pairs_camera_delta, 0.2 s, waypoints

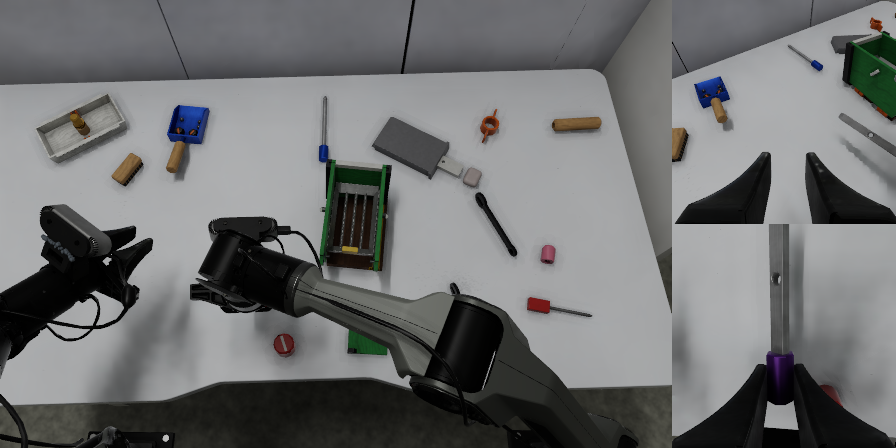R -126 105 793, -9 25 96, 99 -3 10, 17. L -275 23 746, 50 -42 76, 81 53 -24, 24. Camera 853, -1 -40 -92

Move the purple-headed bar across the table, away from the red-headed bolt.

R: position x=+0 y=+12 z=+24 rotation rx=+2.5 ry=+5.5 rz=+1.5 grip=-17
